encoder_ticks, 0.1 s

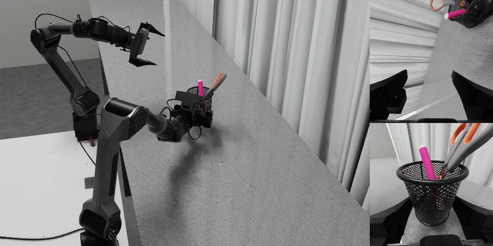R joints 43 110 -60 -13 -34 7, 374 78 78, 61 76 -23, 78 -62 -1, 83. L joints -43 50 -56 53 60 19, 269 261 246, 90 12 -43, -40 -18 -90, 99. Camera 26 -1061 808, 21 81 -55, 97 -26 0
2542,3295,1368,1897,1662,2130,83,1554,2618,1416,2656,2728,2266,99

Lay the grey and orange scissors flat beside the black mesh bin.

2547,3278,1402,1914,1645,2116,42,1545,2638,1401,2644,2739,2234,100
